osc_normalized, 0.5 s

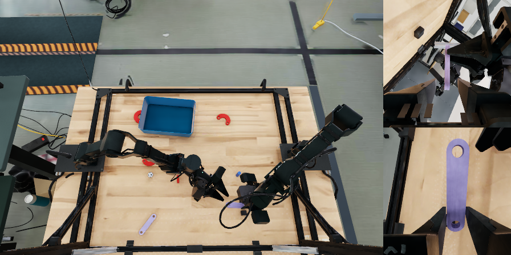R -207 -189 99, -29 44 -85, 96 12 -26, 21. L -176 -115 113, -62 -77 -14, 36 -44 82, 32. Camera -289 18 1036, 40 -1 -92, -1 -100 1

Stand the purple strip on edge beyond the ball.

[0.044, 0.016, 0.000, 0.059, -0.023, 0.172, 1.00, -0.037, -0.019, 0.007, -0.011, -0.026, -0.016, 0.20]
